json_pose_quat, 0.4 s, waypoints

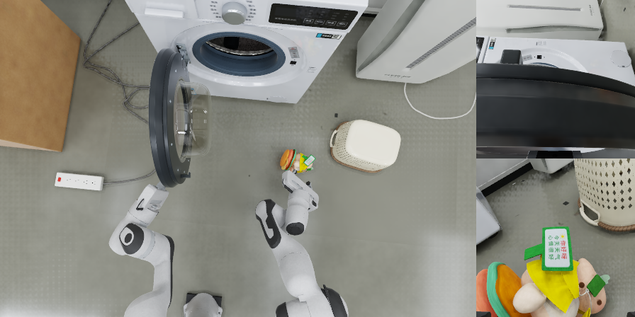R 667 -147 159, 74 -18 -65, -50 -79 -35, 78. L 597 399 429, 88 -47 -6, -7 1 -100, 0. Camera 595 139 1452, 10 1 -99, 10 -100 0
{"right": {"position": [0.667, -0.147, 0.159], "rotation": [0.049, -0.851, 0.318, -0.416], "gripper": 0.078}, "left": {"position": [0.597, 0.399, 0.429], "rotation": [0.346, -0.381, 0.622, -0.590], "gripper": 0.000}}

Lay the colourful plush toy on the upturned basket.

{"right": {"position": [0.666, -0.147, 0.161], "rotation": [0.050, -0.851, 0.318, -0.415]}, "left": {"position": [0.598, 0.390, 0.426], "rotation": [0.348, -0.373, 0.632, -0.584]}}
